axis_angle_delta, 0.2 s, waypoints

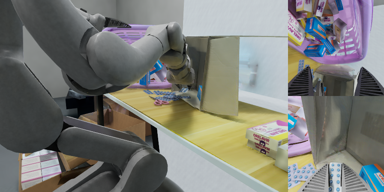R 620 48 44, 64 56 -53, 66 -76 0, 28. L 427 244 233, 92 -1 -40, 40 0 92, 119. Camera 2 -670 252, 48 84 -26, 87 -50 0

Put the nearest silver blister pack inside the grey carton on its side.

right position: 0.4 0.0 -0.2; rotation: -0.01 -0.04 -1.00 1.8; gripper: 2.4
left gripper: 11.9
